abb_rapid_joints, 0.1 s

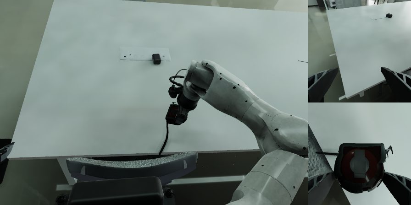R joints 2 -39 -12 -83 24 51 65, 472 -256 147, 3 6 -100, 91 -41 1, 78. L joints 102 -73 -141 -115 17 37 -83, 351 400 172, 75 -32 -58, -40 -92 -1, 80. Camera -3 -5 913, 57 -15 -81, -8 -99 12
T_ROB_R: MoveAbsJ [2.1,-38.7,-11.9,-82.6,23.6,51.5,64.9], vmax, fine, tool0;
T_ROB_R: g_MoveTo 78.4;
T_ROB_L: MoveAbsJ [102.0,-72.9,-140.6,-114.6,16.9,36.9,-83.4], vmax, fine, tool0;
T_ROB_L: g_MoveTo 79.6;

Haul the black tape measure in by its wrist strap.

T_ROB_R: MoveAbsJ [6.8,-46.3,-19.4,-79.1,21.1,47.2,68.8], vmax, fine, tool0;
T_ROB_R: g_MoveTo 38.0;
